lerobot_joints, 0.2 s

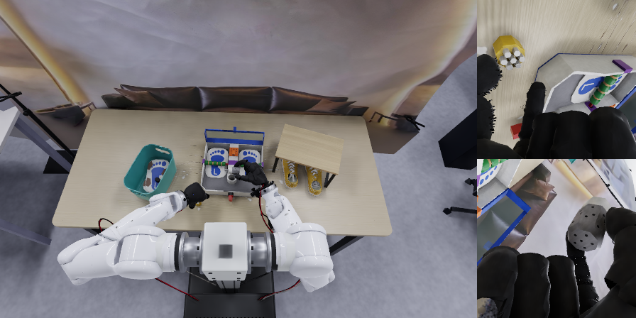R joints -98 -71 69 -89 -29 -33 -17, 409 -32 191, 4 100 8, -100 4 -2, 27, tips -43 -127 196, -22 -158 195, -42 -128 96, -29 -131 86, -8 -124 84. L joints 93 -31 -50 -117 87 -13 -6, 326 151 62, 0 0 -100, 76 -65 0, 38, tips -22 128 202, -14 171 188, -28 134 93, -16 135 89, 2 128 78. Camera -147 -24 1279, 49 -2 -87, -2 -100 1
{"right_j1.pos": -98.0, "right_j2.pos": -71.4, "right_j3.pos": 69.4, "right_j4.pos": -88.6, "right_j5.pos": -28.8, "right_j6.pos": -33.4, "right_j7.pos": -16.6, "right_grip.pos": 29, "right_thumb_x.pos": -42.9, "right_thumb_y.pos": -127.2, "right_thumb_z.pos": 196.2, "right_index_x.pos": -22.2, "right_index_y.pos": -158.4, "right_index_z.pos": 194.9, "right_middle_x.pos": -42.1, "right_middle_y.pos": -127.9, "right_middle_z.pos": 96.2, "right_ring_x.pos": -28.7, "right_ring_y.pos": -131.1, "right_ring_z.pos": 86.1, "right_little_x.pos": -8.0, "right_little_y.pos": -123.9, "right_little_z.pos": 83.6, "left_j1.pos": 93.2, "left_j2.pos": -30.7, "left_j3.pos": -50.3, "left_j4.pos": -116.6, "left_j5.pos": 86.7, "left_j6.pos": -12.7, "left_j7.pos": -6.0, "left_grip.pos": 39, "left_thumb_x.pos": -21.9, "left_thumb_y.pos": 128.1, "left_thumb_z.pos": 202.2, "left_index_x.pos": -13.6, "left_index_y.pos": 171.4, "left_index_z.pos": 188.5, "left_middle_x.pos": -28.3, "left_middle_y.pos": 133.9, "left_middle_z.pos": 93.0, "left_ring_x.pos": -16.0, "left_ring_y.pos": 135.4, "left_ring_z.pos": 89.3, "left_little_x.pos": 2.2, "left_little_y.pos": 127.9, "left_little_z.pos": 77.9}

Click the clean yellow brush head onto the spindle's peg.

{"right_j1.pos": -98.0, "right_j2.pos": -71.4, "right_j3.pos": 69.4, "right_j4.pos": -88.6, "right_j5.pos": -28.8, "right_j6.pos": -33.4, "right_j7.pos": -16.6, "right_grip.pos": 0, "right_thumb_x.pos": -43.0, "right_thumb_y.pos": -127.2, "right_thumb_z.pos": 196.2, "right_index_x.pos": -22.4, "right_index_y.pos": -158.7, "right_index_z.pos": 195.1, "right_middle_x.pos": -42.1, "right_middle_y.pos": -127.9, "right_middle_z.pos": 96.2, "right_ring_x.pos": -28.7, "right_ring_y.pos": -131.2, "right_ring_z.pos": 86.1, "right_little_x.pos": -8.1, "right_little_y.pos": -124.0, "right_little_z.pos": 83.5, "left_j1.pos": 93.4, "left_j2.pos": -31.2, "left_j3.pos": -50.2, "left_j4.pos": -116.5, "left_j5.pos": 87.0, "left_j6.pos": -11.9, "left_j7.pos": -6.6, "left_grip.pos": 42, "left_thumb_x.pos": -21.1, "left_thumb_y.pos": 128.9, "left_thumb_z.pos": 202.0, "left_index_x.pos": -13.1, "left_index_y.pos": 170.6, "left_index_z.pos": 188.1, "left_middle_x.pos": -28.3, "left_middle_y.pos": 133.9, "left_middle_z.pos": 93.0, "left_ring_x.pos": -16.0, "left_ring_y.pos": 135.4, "left_ring_z.pos": 89.3, "left_little_x.pos": 2.2, "left_little_y.pos": 127.9, "left_little_z.pos": 77.9}
